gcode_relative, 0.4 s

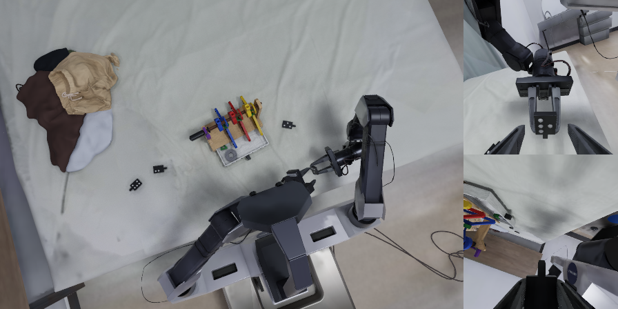R 180 -254 131, -3 97 -23, -94 -10 -32, 29. L 162 -216 172, 26 -83 -50, -94 -10 -32, 46. Camera 173 82 1302, 14 -5 -99, -34 -94 0

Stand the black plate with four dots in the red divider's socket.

T1 G91 G1 X0.0 Y0.1 Z-0.4 A-0.1 B-0.2 C0.1 S0.0
T2 G91 G1 X4.9 Y-20.1 Z-11.8 A0.0 B0.0 C0.0 S46.2
